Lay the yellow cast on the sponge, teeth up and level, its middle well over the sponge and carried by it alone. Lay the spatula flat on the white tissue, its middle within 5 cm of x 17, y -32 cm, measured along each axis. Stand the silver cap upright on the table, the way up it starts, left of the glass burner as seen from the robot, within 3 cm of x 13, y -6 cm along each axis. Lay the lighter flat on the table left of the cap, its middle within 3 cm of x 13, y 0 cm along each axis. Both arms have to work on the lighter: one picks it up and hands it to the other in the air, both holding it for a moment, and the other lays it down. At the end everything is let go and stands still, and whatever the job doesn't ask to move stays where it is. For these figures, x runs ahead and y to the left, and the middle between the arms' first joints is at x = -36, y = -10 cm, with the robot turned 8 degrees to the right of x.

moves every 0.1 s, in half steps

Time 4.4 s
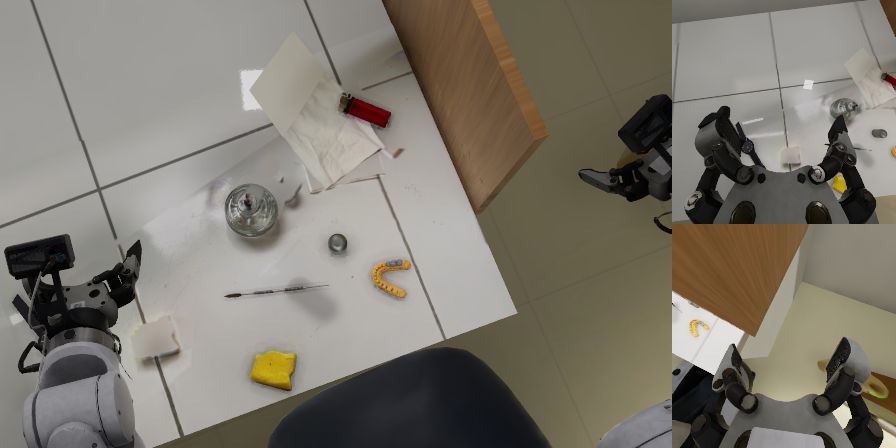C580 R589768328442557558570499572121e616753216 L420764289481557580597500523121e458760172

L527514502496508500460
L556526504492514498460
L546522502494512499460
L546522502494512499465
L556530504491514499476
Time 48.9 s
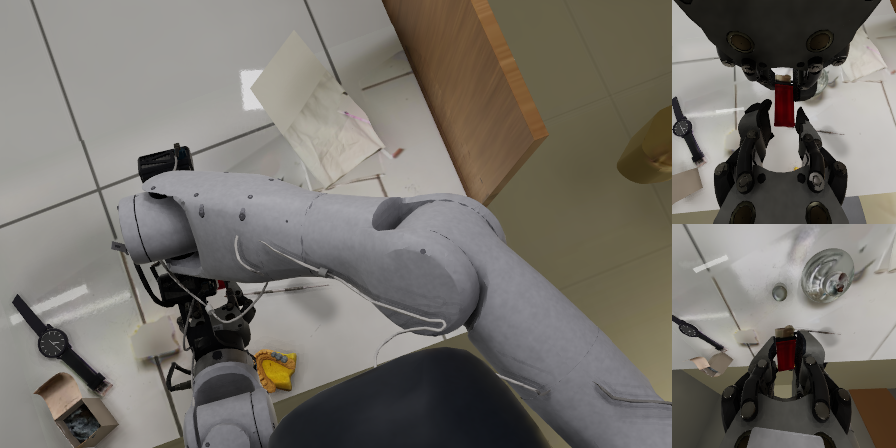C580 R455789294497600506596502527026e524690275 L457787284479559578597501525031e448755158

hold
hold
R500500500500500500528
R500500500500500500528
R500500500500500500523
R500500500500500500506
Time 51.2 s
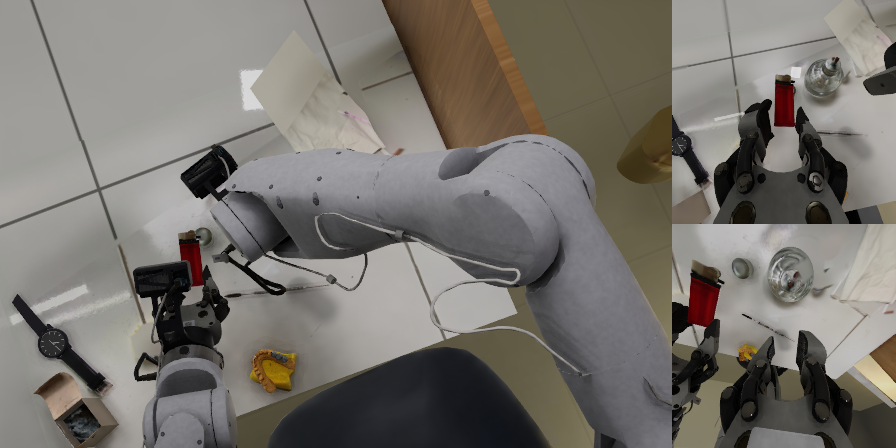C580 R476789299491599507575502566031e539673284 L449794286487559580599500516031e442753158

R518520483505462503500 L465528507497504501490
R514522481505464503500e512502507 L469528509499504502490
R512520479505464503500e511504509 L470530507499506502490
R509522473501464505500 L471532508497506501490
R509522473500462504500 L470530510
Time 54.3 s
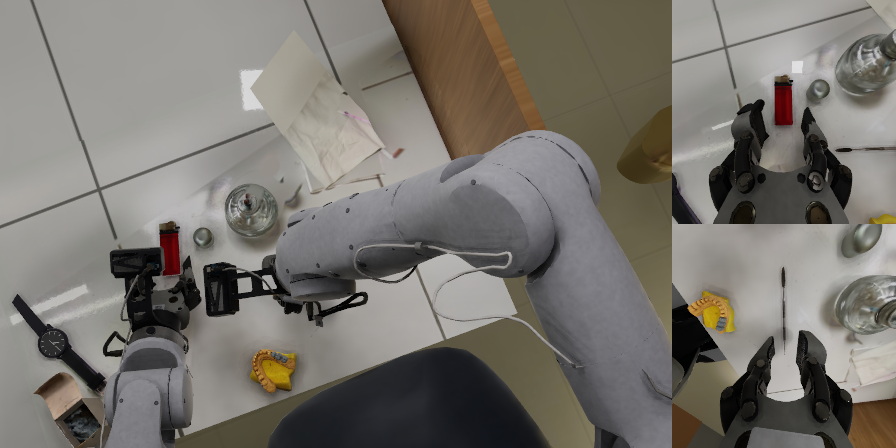C580 R479805282473596495487501599031e540678286 L437810292494561579600500507048e437753164

R487546494 L496448472500498500500
R489548495 L491442462500496500500
R492534498 L492458471
R495524497e505532508 L486466466499492502500
R496520500e508530510 L477462453497486501500
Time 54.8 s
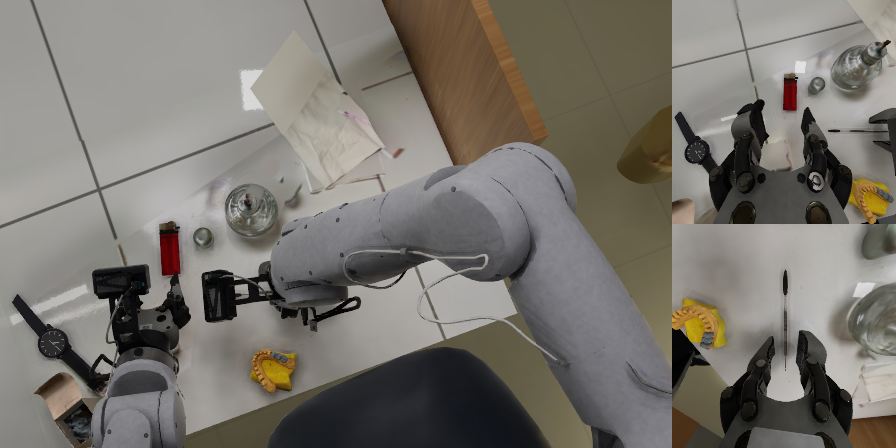C580 R477813282473596495486501599031e538687286 L434799283490562578599500513048e435749156

R497518498 L480464460497488501500
R497514501 L477470460497488501500
R496512502 L473470456497486498500
R496508502502500501469 L481482470498492499500
R498504499500500500469 L494494491
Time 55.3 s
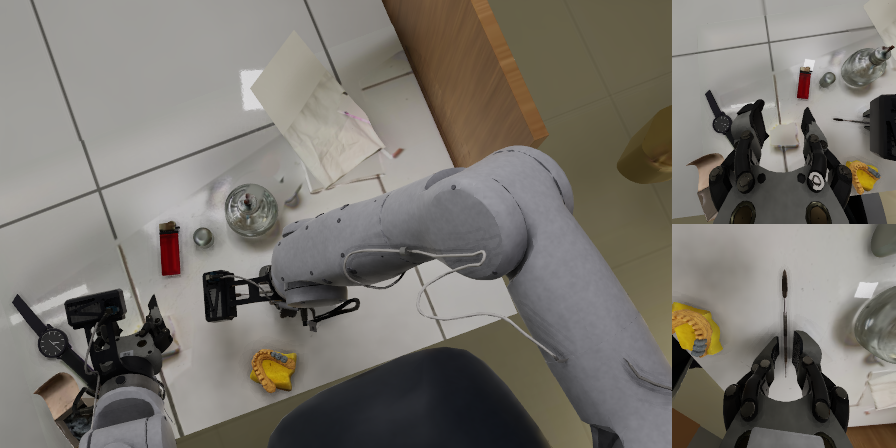C580 R477816282473596495487501599011e538690287 L429792274483563575598500522048e434745148

R498500499500500500482
hold
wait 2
R498486499 L486478484
R498472499 L474456470
R496466502e516480508 L467446466
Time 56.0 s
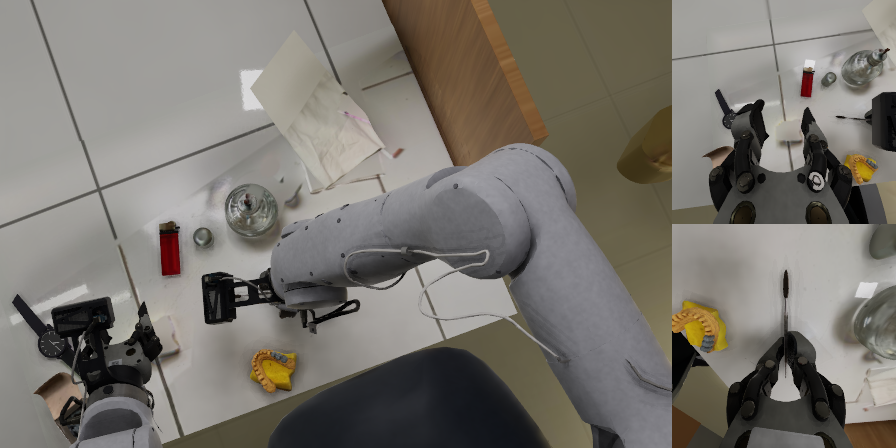C580 R477814281473596495487502599004e538688287 L427788272483563576598500522048e433743145

R497474505e517488510 L478464475e498482476
R498454503 L468450464e500472465
R498428503 L454428449
R496444507 L462446466
R496476507 L485482486
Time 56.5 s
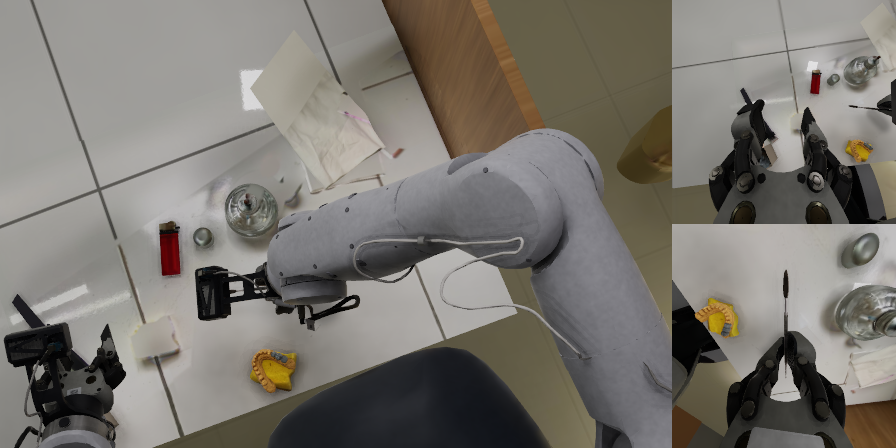C580 R477803281473596495487501599004e543680288 L418775263483563576598501522048e432735136

hold
hold
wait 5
R519488519500508500497
R541476537500516500497
R533480534502514501497
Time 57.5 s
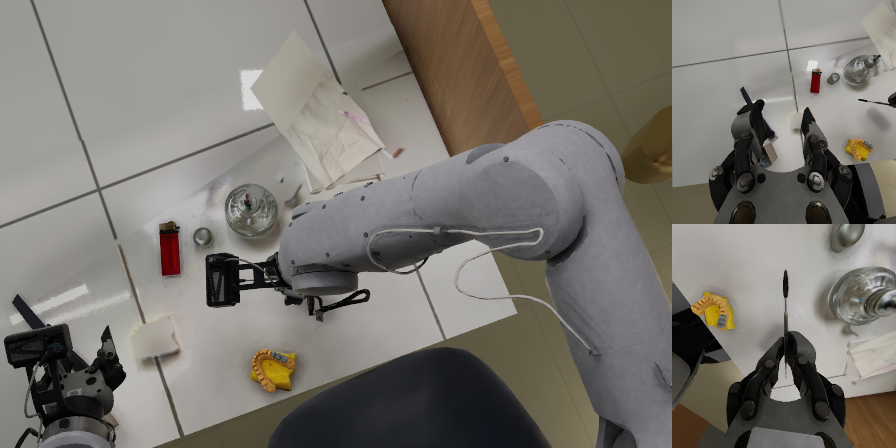C580 R481800285473596497493501600004e547677289 L419775263483563575598500522048e432734136

R532482536502514501497
R540478543500518500497
R550474556501522498497
R533482539501514498497
R528486543500516500497
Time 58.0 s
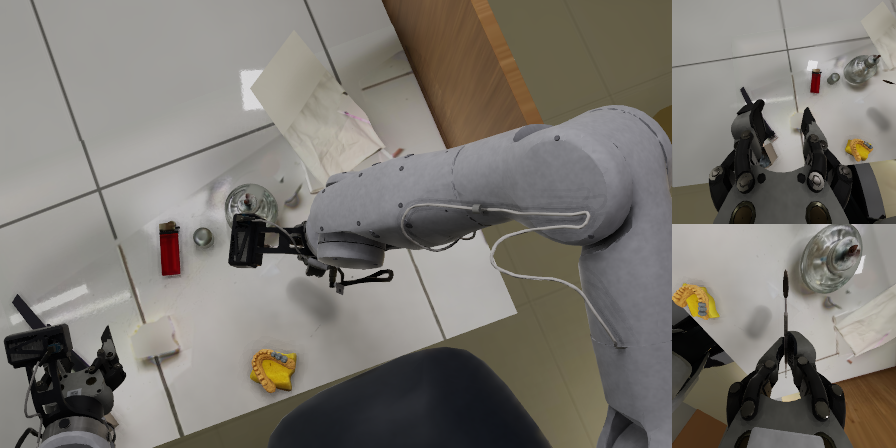C580 R489795295473596501507501600004e556673292 L419775263483563575598500522048e432734136

R531486554500522500497
R538484568502526501497
R524490545502516501497
R517498550500518500497
R515500563500522500497
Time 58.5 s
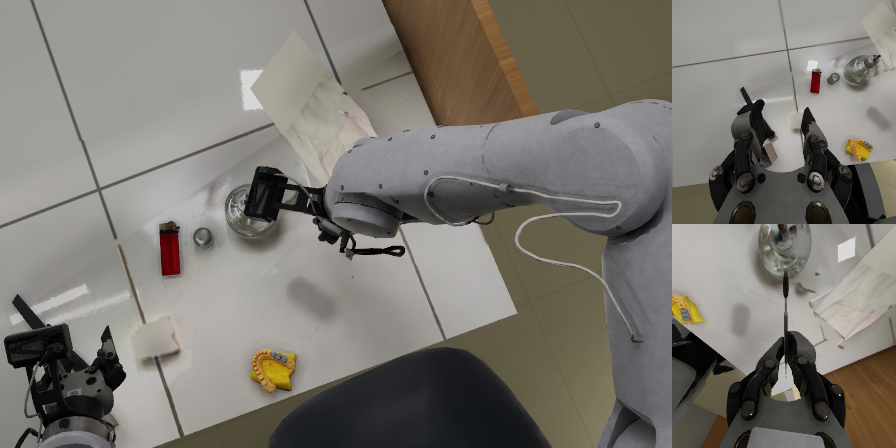C580 R495792308473596505525502597004e562672293 L419775263483563575598500522048e432734136

R517502576503526499497
R509510573501526498497
R500518573500526500497
R498520573500524500497
R497514543500514500497
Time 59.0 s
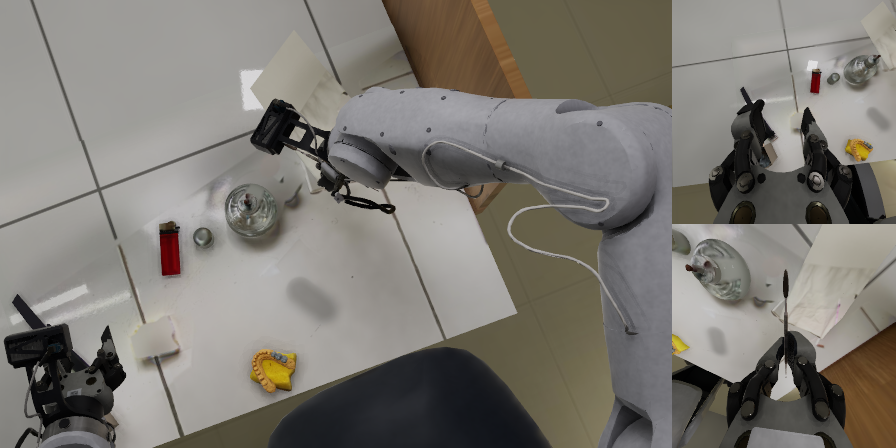C580 R497795326475596511545501589004e562678295 L419775263483563575598500522048e432734136

R493518542500514500497
R488526554500520500497
R489530568500522500497
R491522541500514500497
R493530538500512500497
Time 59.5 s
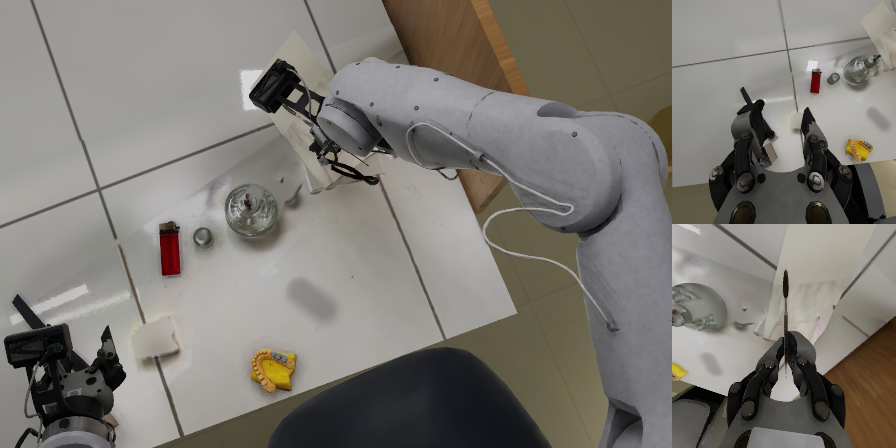C580 R495799339477596515558501582004e558687295 L419775263483563575598500522048e432734136

R493540542500514500497
R495544546501516498497
R494538534500514500497
R493534519500508500497
R498532511
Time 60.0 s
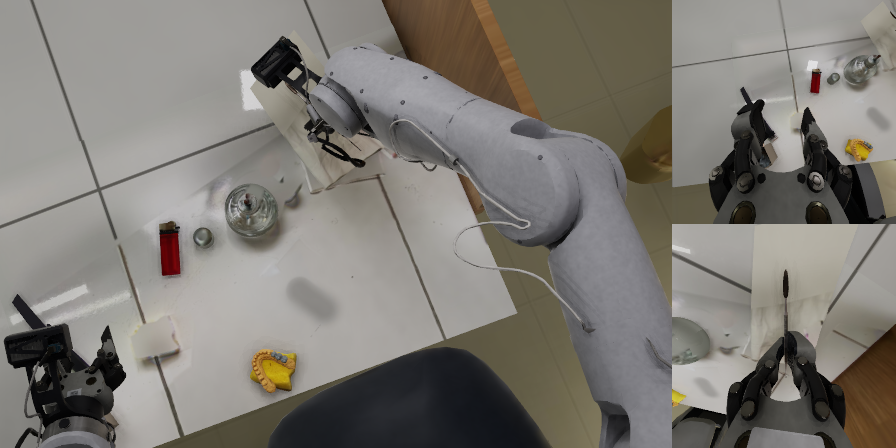C580 R494807348479596517566501575004e553699294 L419775263483563575598500522048e432734136

R499530506500502500497
R500526504
R501522503498502499497
R499518502
R499516502500502500497
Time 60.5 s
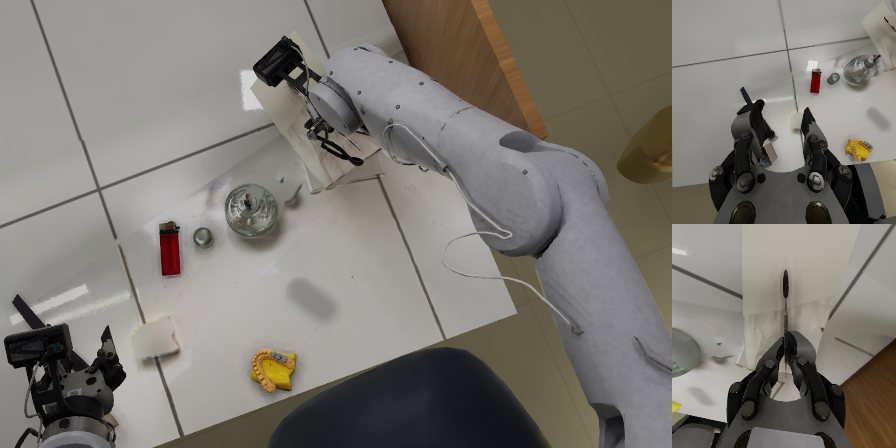C580 R494812350479596517568502574004e551705292 L419775263483563575598500522048e432734136

R499514502
R499514502
R499512502501502498497
R499510497501502498517
R499506497500500500517
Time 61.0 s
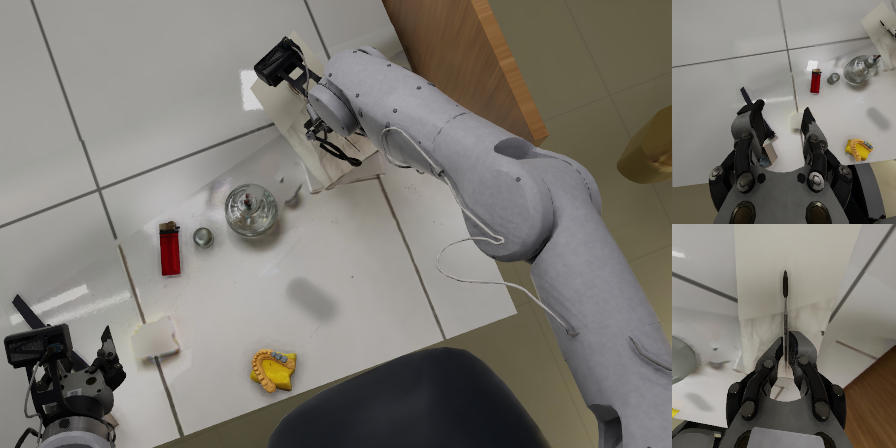C580 R494814350479596518569501573012e550708291 L419775263483563575598500522048e432734136

R499504497500500500512
R499504497
hold
R499504497
R499504497
hold
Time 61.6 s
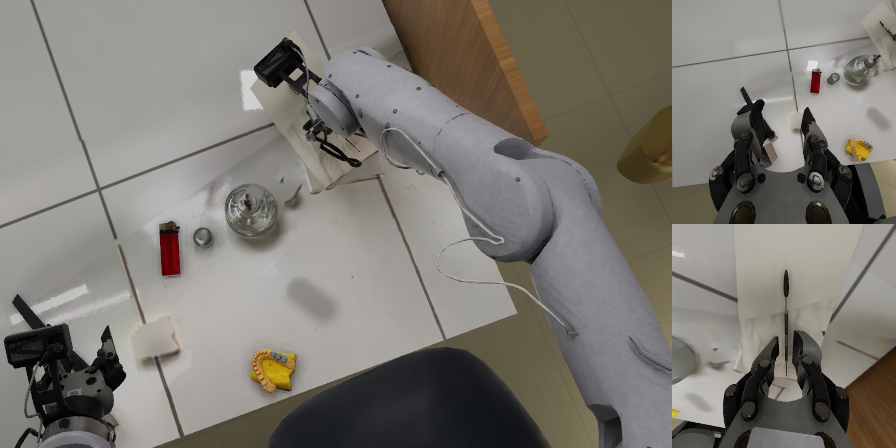C580 R494815350479596518569501573019e550707291 L419775263483563575598500522048e432734136

hold
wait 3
R500476500
R501454498
R497424489500500500540
R496410476502500501540
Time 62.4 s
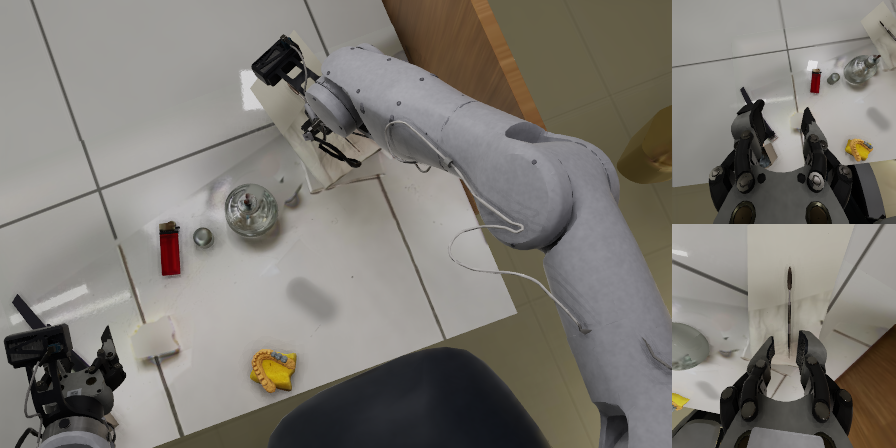C580 R495808348481596518569501572031e552700293 L419775263483563575598500522048e432734136

R489408456501498503529
R489412444499498502510
R490424443
R490436447
R494464471
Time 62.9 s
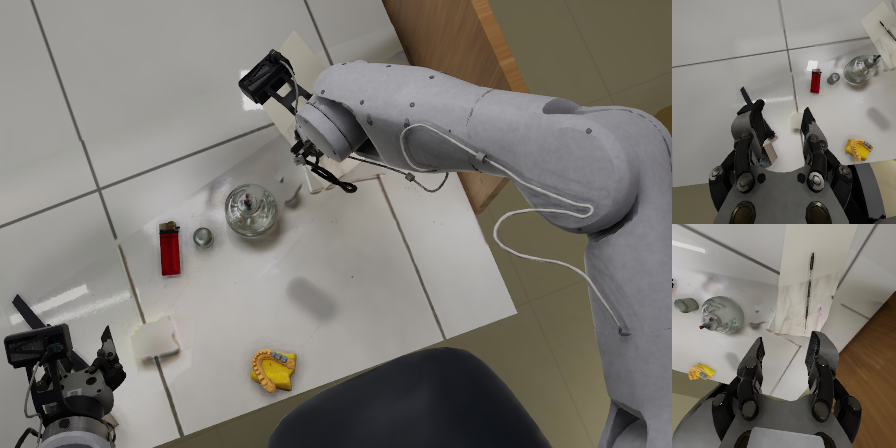C580 R492789335480596518568501573060e559680294 L419775263483563575598500522048e432734136

R496484491
R502496501
hold
hold
R499496502
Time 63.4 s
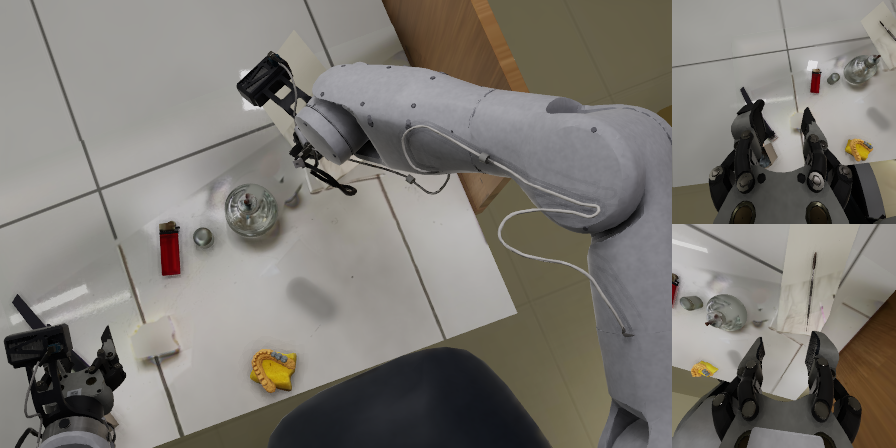C580 R492788334480596518568501573060e559678294 L419775263483563575598500522048e432734136

hold
hold
hold
hold
hold
